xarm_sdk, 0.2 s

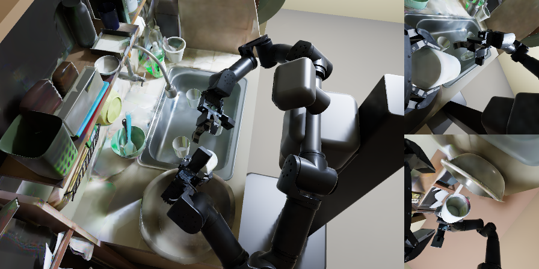R 355 52 325, 0 100 0, -59 0 81, 107. L 335 174 363, -20 -72 -67, -88 44 -20, 77. Camera 237 624 1336, 11 -51 -85, -98 -21 0
right.set_servo_cartesian([354.8, 51.7, 325.2, 90.1, 36.0, 180.0])
right.set_gripper_position(850)
left.set_servo_cartesian([335.3, 174.3, 363.3, -163.4, -45.8, -128.4])
left.set_gripper_position(611)

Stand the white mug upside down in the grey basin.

right.set_servo_cartesian([354.9, 51.8, 325.2, 90.1, 36.0, 180.0])
left.set_servo_cartesian([332.9, 189.9, 366.2, -166.4, -36.4, -130.4])
left.set_gripper_position(495)
